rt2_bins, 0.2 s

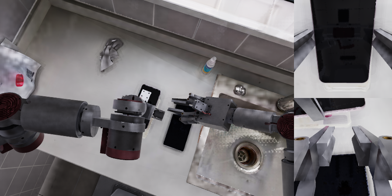R 458 -62 55, 3 73 -69, 100 -5 -1, 23. L 419 33 32, 20 0 -98, -2 -100 0, 71. Camera 275 -32 810, 23 8 -97, 35 -94 0

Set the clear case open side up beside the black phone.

0 128 128 128 128 128 128 182 122 126 123 128 126 129 75
